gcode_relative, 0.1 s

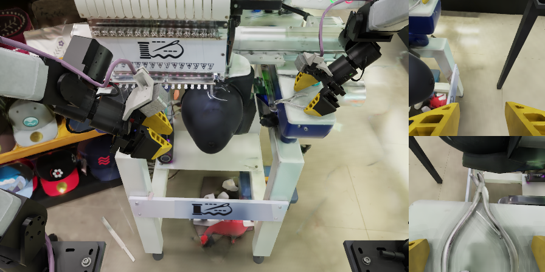R 419 -220 13, -4 67 -74, 100 7 0, 87. L 198 107 99, 3 -83 -55, -100 -5 1, 39. Camera -193 33 510, 69 0 -72, 0 -100 0

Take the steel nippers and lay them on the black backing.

T1 G91 G1 X0.0 Y0.0 Z0.0 A0.0 B0.0 C0.0 S68.4
T2 G91 G1 X0.0 Y0.0 Z0.0 A0.0 B0.0 C0.0 S40.0
